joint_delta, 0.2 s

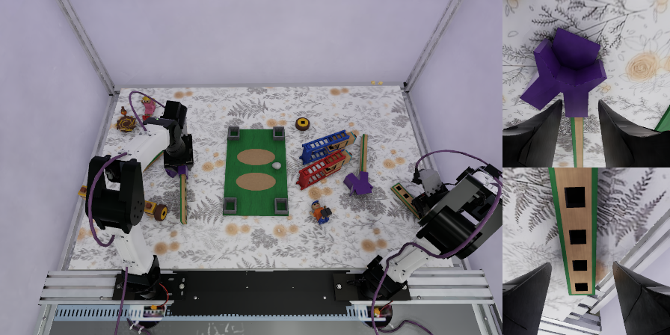R joints -50 97 57 -48 -15 -80, 192 -515 22, 22 13 -97, 51 -86 0, 64. L joints -10 106 76 -45 -3 -15, 362 248 49, 29 3 -96, 11 -99 0, 38. Camera -169 11 944, 51 1 -86, 1 -100 -1

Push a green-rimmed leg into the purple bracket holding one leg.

R510512501505499496501 L502507487504498503499
